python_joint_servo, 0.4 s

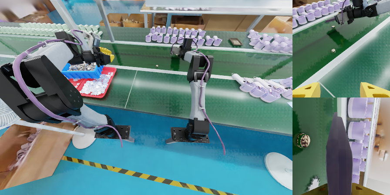R joints -3 157 132 3 2 -89, 731 -273 90, 92 -8 -39, 38 -3 92, 13. L joints 26 87 73 -44 73 58, 361 229 288, 56 -79 -25, -82 -57 -2, 33. Camera -77 4 573, 50 5 -86, 4 -100 -3
right.servo_j([-0.048, 2.748, 2.306, 0.045, 0.032, -1.559])
right.gripper.move(0.013)
left.servo_j([0.453, 1.518, 1.274, -0.769, 1.273, 1.012])
left.gripper.move(0.033)

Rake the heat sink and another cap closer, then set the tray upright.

right.servo_j([-0.047, 2.750, 2.303, 0.042, 0.028, -1.557])
right.gripper.move(0.000)
left.gripper.move(0.034)
